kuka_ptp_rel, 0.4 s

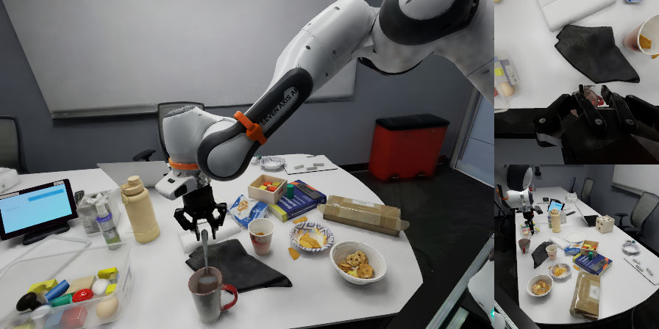R joints 7 44 38 -95 -34 128 -91, 527 420 186, 1 -3 -100, -50 -86 2, 39. Camera 18 590 630, 77 -48 -42, -56 -83 -7

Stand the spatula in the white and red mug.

PTP_REL {A1 0.17, A2 0.21, A3 -0.27, A4 -0.06, A5 -0.21, A6 0.35, A7 0.31}
GRIP(0.0)
